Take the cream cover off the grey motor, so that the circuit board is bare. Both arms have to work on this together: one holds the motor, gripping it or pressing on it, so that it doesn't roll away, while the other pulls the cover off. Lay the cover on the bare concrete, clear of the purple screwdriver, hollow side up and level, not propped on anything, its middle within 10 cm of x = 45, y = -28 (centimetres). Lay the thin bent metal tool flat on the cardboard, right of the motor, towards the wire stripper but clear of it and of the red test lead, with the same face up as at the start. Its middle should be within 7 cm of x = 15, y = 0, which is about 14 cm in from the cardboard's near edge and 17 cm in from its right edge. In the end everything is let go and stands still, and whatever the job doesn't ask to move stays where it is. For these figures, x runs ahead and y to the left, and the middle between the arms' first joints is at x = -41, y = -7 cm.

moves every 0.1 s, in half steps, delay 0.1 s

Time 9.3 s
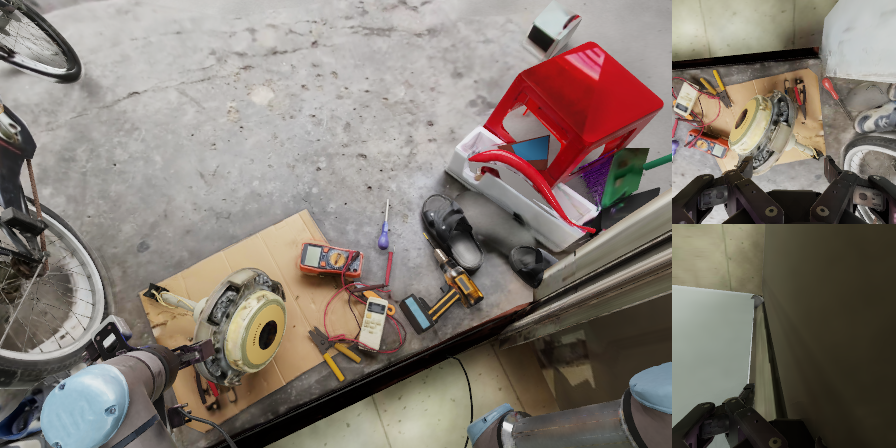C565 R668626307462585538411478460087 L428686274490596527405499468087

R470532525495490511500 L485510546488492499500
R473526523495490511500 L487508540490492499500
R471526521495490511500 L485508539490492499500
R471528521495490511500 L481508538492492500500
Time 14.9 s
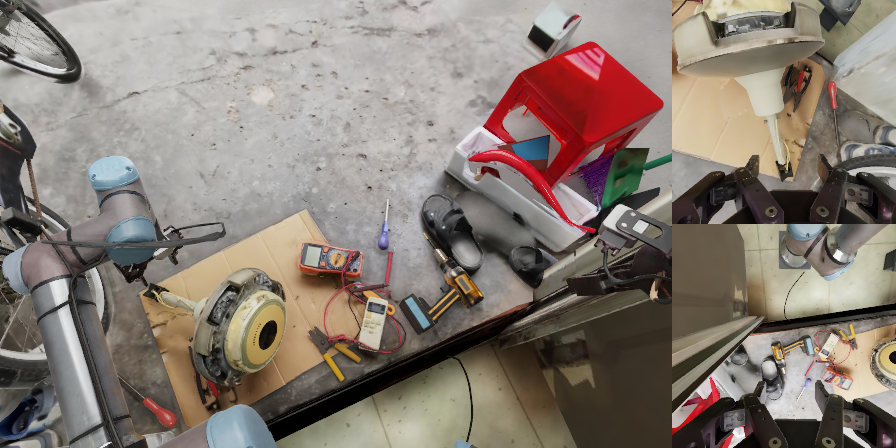C565 R600653297488597520404493475049 L396724321492596473438474426074

R452516493497506495500 L494550500494490500500
R454514493497506495500 L496548501494490500500
R454516493497506495500 L494550500494492500500
R454516493497506495500 L494550500495492503500
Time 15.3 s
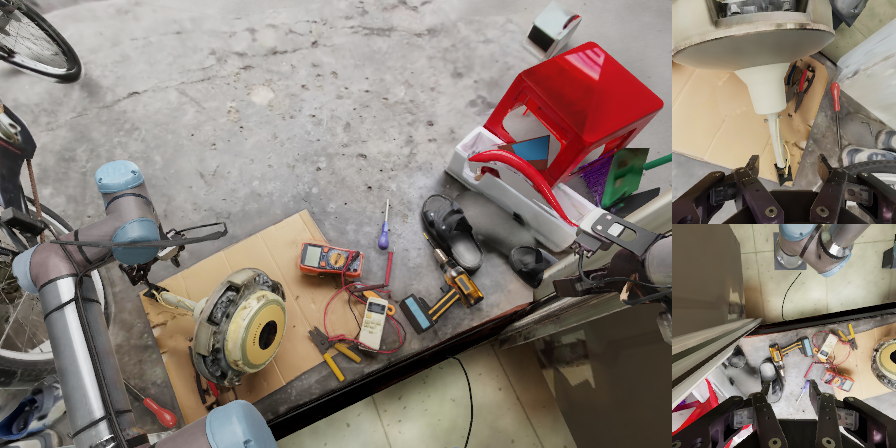C565 R594655296491598519403495477049 L396729321493595470441472424074

R454516493497506495500 L494550500495492503500
R454516493497506497500 L492550500495490503500
R454516493497506497500 L494550500495490503500
R452516495497506497500 L494550500495490503500
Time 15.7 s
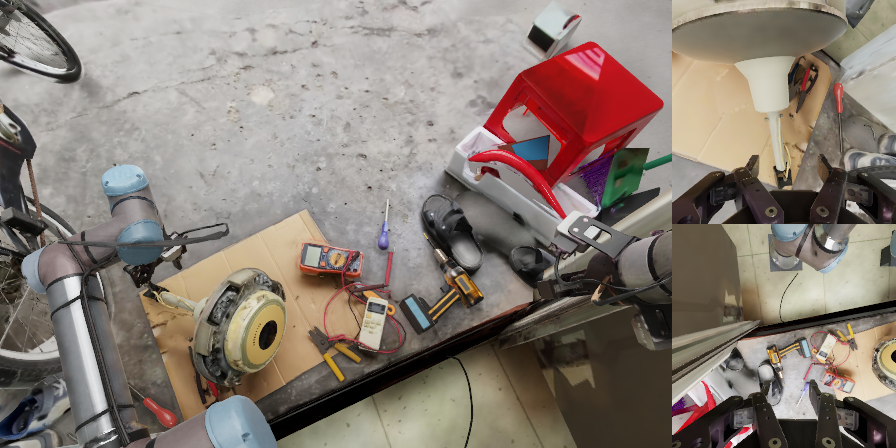C565 R588657296493598518402497480049 L395736321493594468445470422074

R452516495497506497500 L494550500494490500500
R454516495497506497500 L494550500494490500500
R455518498499506498500 L492550500494490500500
R455518498499506498500 L492550500495490503500
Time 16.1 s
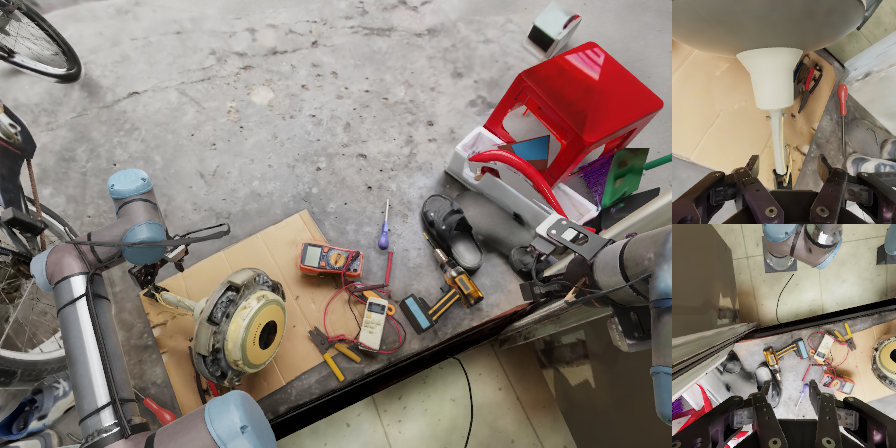C565 R583659295494598517402497482049 L394741321494594466448468421074

R455518498499506498500 L492548500495490503500
R452518499499506498500 L492550500495492503500
R452518499497506497500 L492550500495492503500
R452518499497506497500 L492550500495492503500
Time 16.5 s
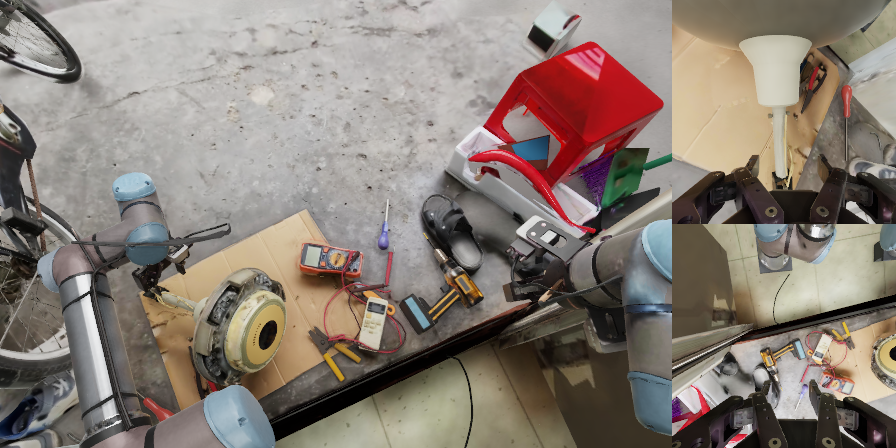C565 R577661295496599516401498485049 L394747322494593463451465420074

R452518499496506499500 L492550500494490500500
R454518500498506499500 L492550500494490500500
R454518500498506499500 L494538498496492501500
R454518500498506499500 L496524499
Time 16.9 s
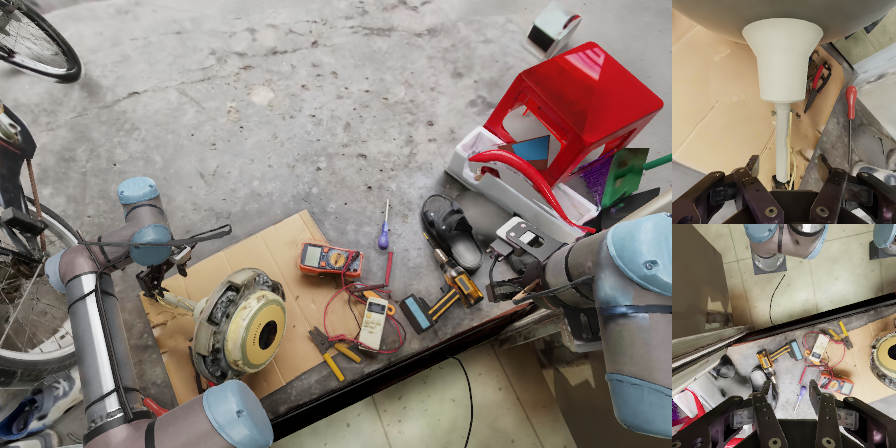C565 R572663295497599515401499487049 L393752321495592461454464419074

R454520500498506499500 L498514499
R454520500498506499500 L498508499
R454520502498506499500 L498506499
R454520502498506499500 L498504499
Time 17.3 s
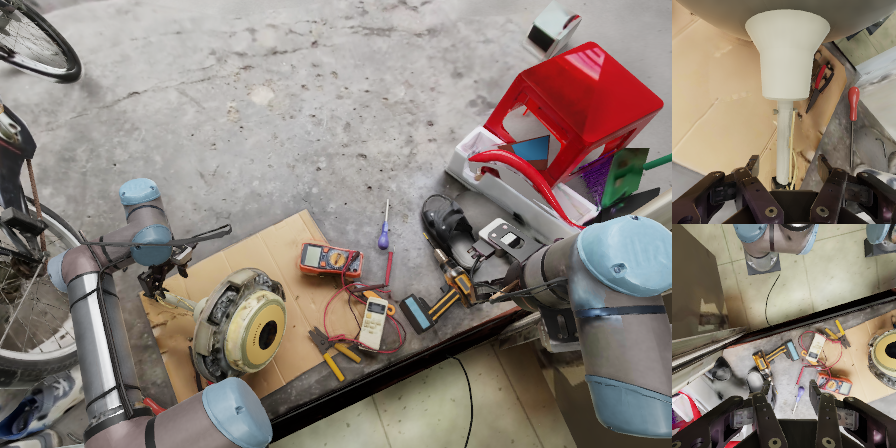C565 R567665295497599515401499490049 L393753321495592461455463419074

R452520501498508499500
R454518502498506499500
R454518502498508499500
R454518502498506499500
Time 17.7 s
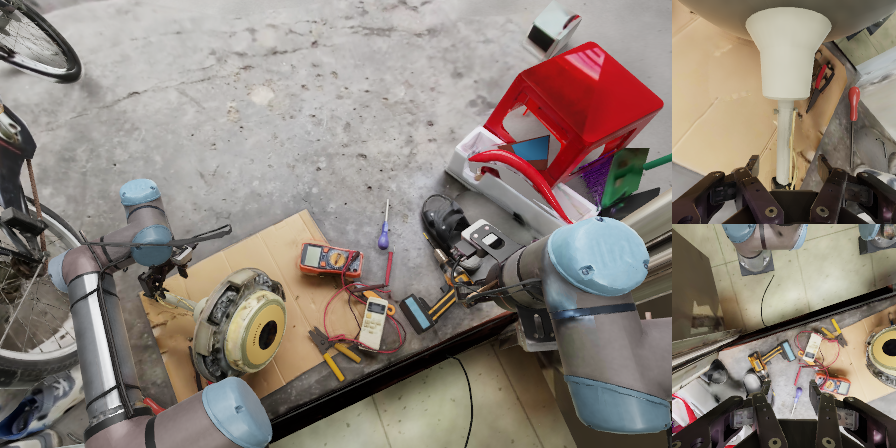C565 R561667295498599514400499492049 L393754321495592461455463419074

R454520502496506499500
R454520502496506499500
R454520502496506499500
R454518502498508501500
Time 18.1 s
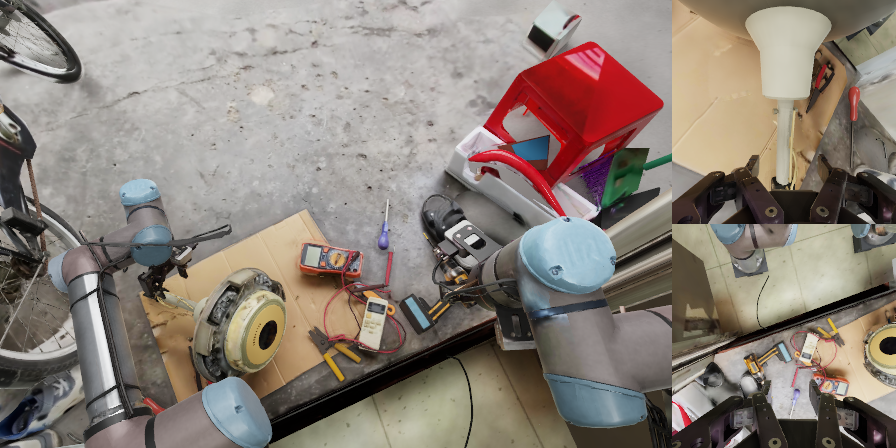C565 R556669295499599512400499495049 L393754321496592461455463419074

R452518501498508501500
R454516502499506502500
R454516502498506499500
R454518502498506499500
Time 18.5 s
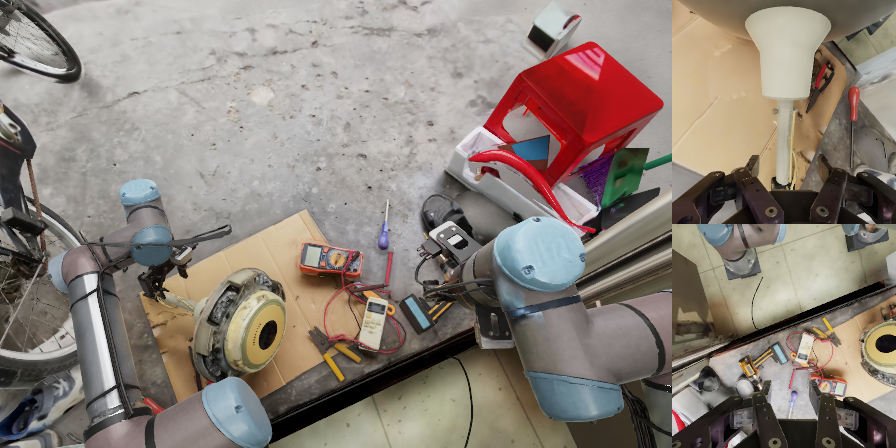C565 R549672295499599512400499498049 L393754321496592461455463419074

R454518502498506499500
R454518502498506499500
R453516503498506499500
R451516503498508499500
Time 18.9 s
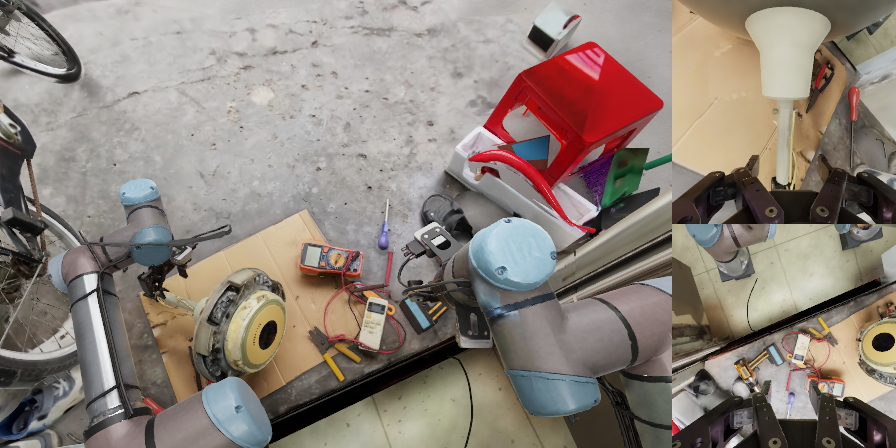C565 R545674295499599511400499501049 L393754321496592461455463419074

R451516503498508499500
R454516502500508500500
R454516502500506500500
R454516502500506500500
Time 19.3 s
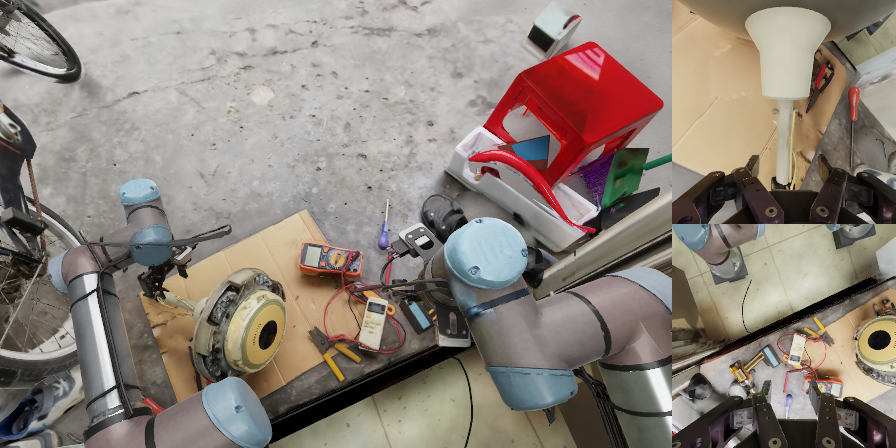C565 R539676295500600510400499504049 L393754321496592461455463419074

R454518502498506501500
R454518502498506501500
R454518502498506501500
R451516503498506501500
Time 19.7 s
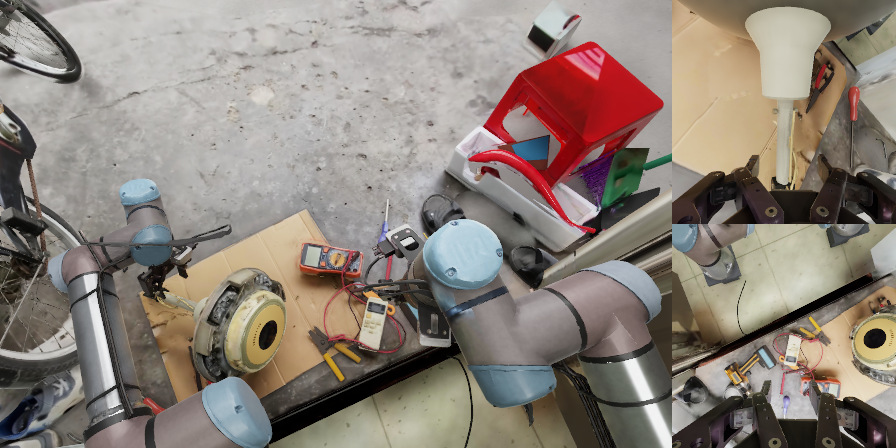C565 R534678295500600509400499506049 L393754321496592461455463419074

R451516503498506499500
R451516503498506499500
R454516502498508499500
R454516502498508499500
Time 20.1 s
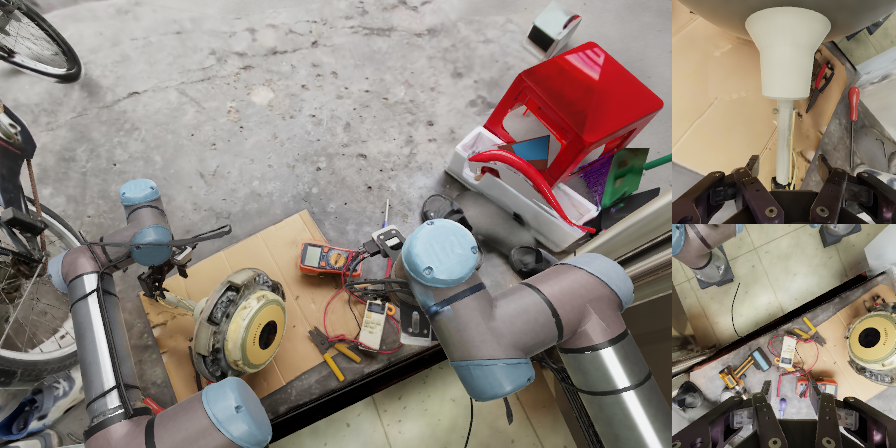C565 R528681296500600508400499509049 L393754321496592461455463419074

R454516502498508499500
R452518501500506500500
R452518501500506500500
R451518503500506500500
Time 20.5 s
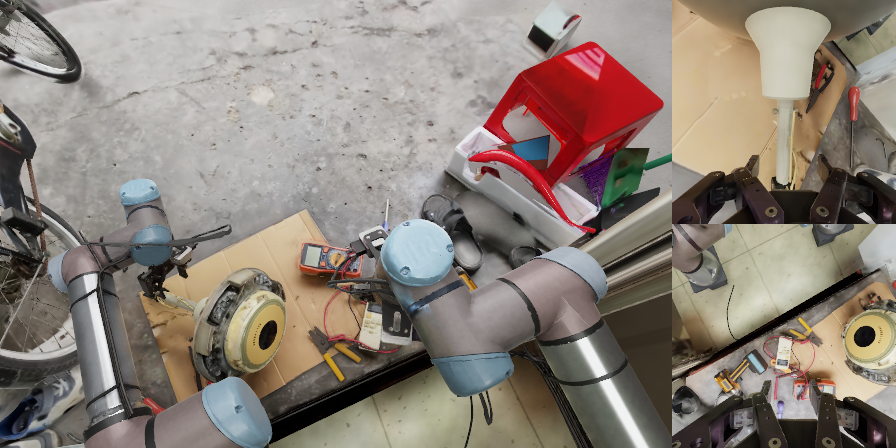C565 R523682296500600507401499512049 L393754321496592461455463419074

R451518503498506501500
R453516503498506501500
R454516502498506501500
R454516502498506499500
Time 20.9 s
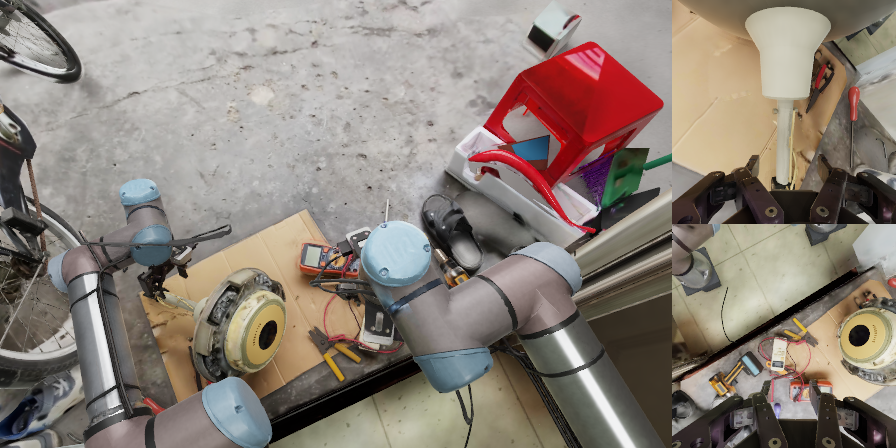C565 R517685296500600506401499515049 L393754321496592461455463419074

R452516501498506499500
R452516501498508499500
R451518503498508499500
R451518503498508499500
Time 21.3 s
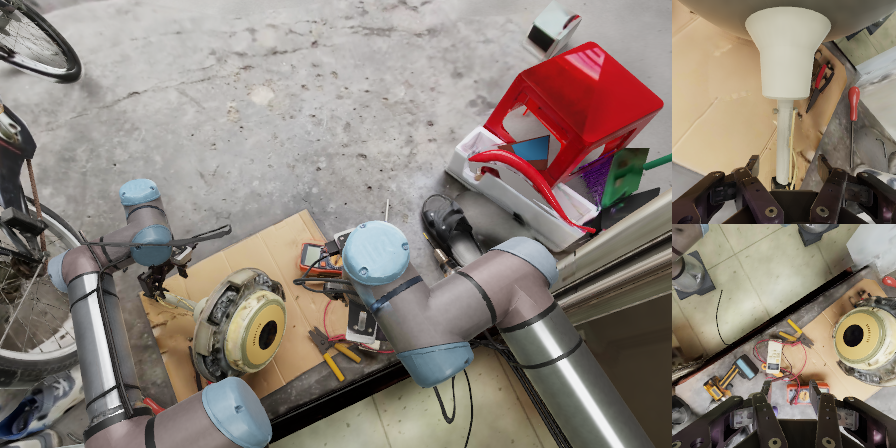C565 R512687296501600506402500517049 L393754321495592461455463419074

R451518503498506499500
R454516502499506502500
R454516502499506502500
R454516502499506502500
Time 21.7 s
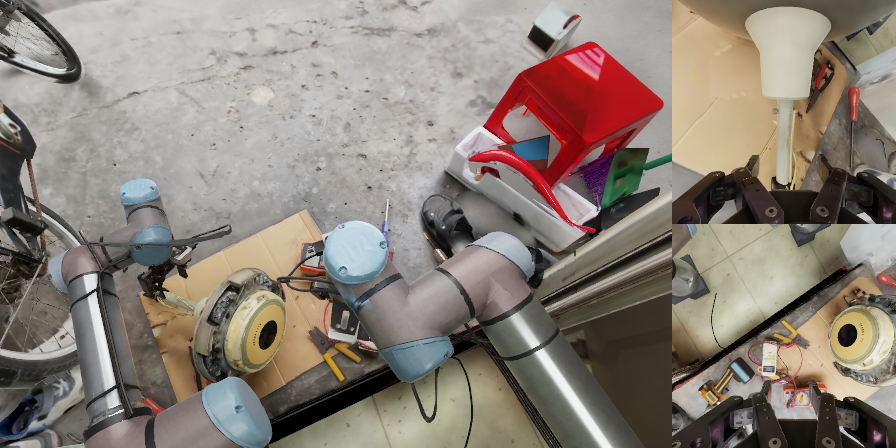C565 R506689296501600505402500520049 L393754321495592461455463419074

R452518501498506501500
R452518501498506499500
R452518501498506499500
R452518501498508499500
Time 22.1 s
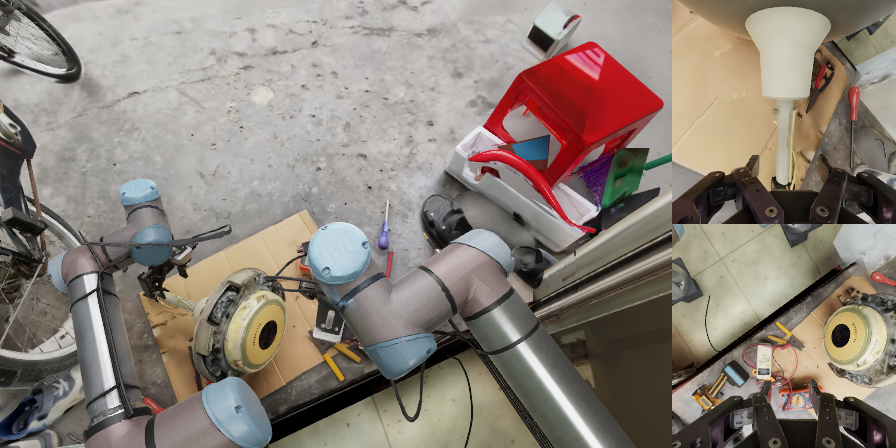C565 R501691296501600504403500523049 L393754321495592461455463419074

R451518503498508499500
R454516502498508499500
R454516502498506501500
R452516501498506501500
